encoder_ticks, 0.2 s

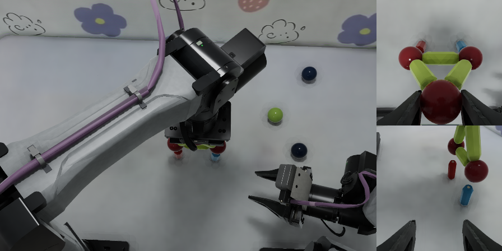R joints -22 72 18 -51 -68 -107, 145 -121 97, 26 89 -37, 96 -28 0, 43. L joints -45 101 88 -79 1 -45, 222 2 165, -2 1 -100, -1 -100 -1, 35. Camera 48 1 721, 33 3 -94, 4 -100 -2
1793,2866,2249,1467,1279,834,43,1531,3201,3055,1154,2054,1541,35

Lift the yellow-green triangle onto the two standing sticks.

1793,2866,2249,1467,1279,834,44,1538,3197,3055,1146,2070,1553,0
